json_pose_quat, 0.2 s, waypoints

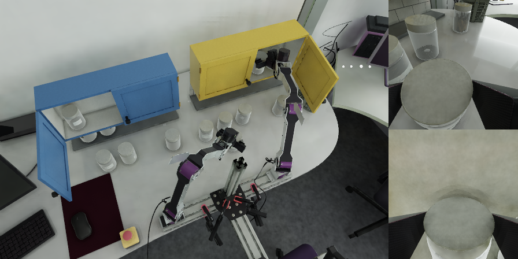R 614 -492 252, 94 7 -33, 7 -100 0, 77. L 257 -166 99, 39 -71 -58, -88 -48 0, 76. Camera -294 315 1273, 49 -21 -85, -38 -92 1
{"right": {"position": [0.614, -0.492, 0.252], "rotation": [0.022, -0.816, -0.029, -0.577], "gripper": 0.077}, "left": {"position": [0.257, -0.166, 0.099], "rotation": [0.233, 0.764, -0.453, 0.396], "gripper": 0.076}}

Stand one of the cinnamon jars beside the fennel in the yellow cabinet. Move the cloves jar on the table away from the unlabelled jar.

{"right": {"position": [0.601, -0.496, 0.273], "rotation": [0.017, -0.813, -0.027, -0.581], "gripper": 0.089}, "left": {"position": [0.255, -0.162, 0.116], "rotation": [0.236, 0.764, -0.450, 0.398], "gripper": 0.089}}
